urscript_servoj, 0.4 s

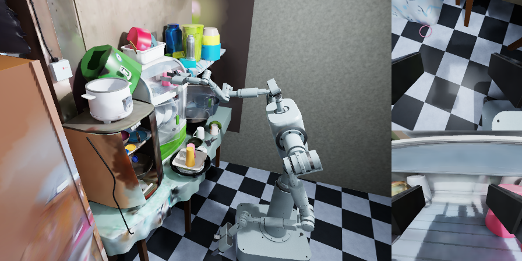R joints 10 74 53 -85 -8 75 41, 897 -305 677, 96 -26 0, -26 -96 1, 88. L joints -87 -88 103 -100 15 45 -18, 460 406 -212, 51 1 -86, -1 -100 -2, 88. Base. Camera 464 1325 1238, 11 -85 -52, -99 -13 0
servoj([0.1770, 1.2961, 0.9298, -1.4887, -0.1342, 1.3156, 0.7147]) # right
rq_move(1) # right
servoj([-1.5196, -1.5431, 1.8014, -1.7473, 0.2615, 0.7939, -0.3152]) # left
rq_move(1) # left
set_base([0.000, 0.000, 0.0000])

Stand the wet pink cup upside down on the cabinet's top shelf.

servoj([0.1714, 1.2953, 0.9258, -1.5125, -0.1373, 1.3353, 0.7181]) # right
set_base([0.000, 0.000, -0.0003])
